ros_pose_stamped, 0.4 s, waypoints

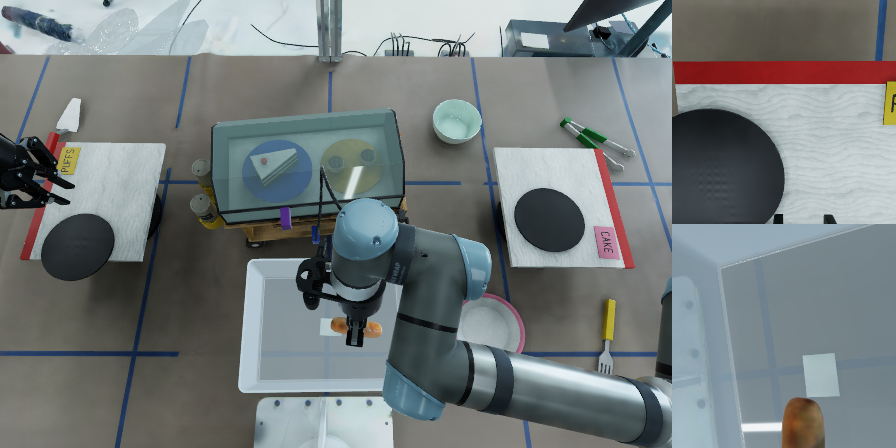R 237 -66 98, -31 0 -95, 94 -17 -31, 30. L 488 482 184, -1 -21 -98, 100 -4 0, 31. Camera 177 -26 811, 35 -1 -94, -2 -100 0
right_pose: {position: {x: 0.2374, y: -0.0660, z: 0.0983}, orientation: {x: -0.754, y: -0.637, z: 0.121, w: 0.102}}
right_gripper: {position: 0.0296}
left_pose: {position: {x: 0.4883, y: 0.4821, z: 0.1842}, orientation: {x: 0.717, y: 0.689, z: -0.076, w: 0.074}}
left_gripper: {position: 0.0306}

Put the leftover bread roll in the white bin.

right_pose: {position: {x: 0.1931, y: -0.0150, z: 0.0520}, orientation: {x: -0.699, y: -0.694, z: 0.123, w: 0.122}}
right_gripper: {position: 0.0001}
left_pose: {position: {x: 0.4884, y: 0.4822, z: 0.1843}, orientation: {x: 0.717, y: 0.689, z: -0.076, w: 0.074}}
left_gripper: {position: 0.0297}
